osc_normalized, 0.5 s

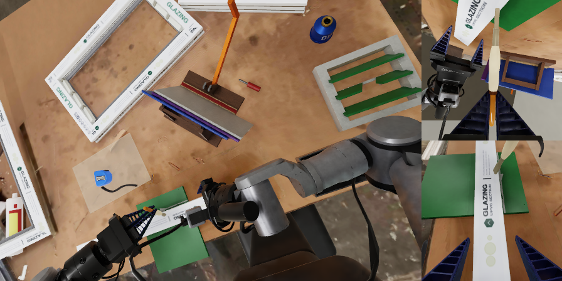R 190 137 37, 2 71 -71, 100 -3 0, 74. L 238 244 142, 29 -83 -48, 87 44 -24, 10. Camera 258 -78 692, 16 17 -97, -39 -89 -22

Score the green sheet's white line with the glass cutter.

[0.158, 0.264, 0.157, 0.361, 0.052, -0.083, 0.15, -0.008, -0.007, -0.002, -0.008, 0.004, -0.003, 1.00]
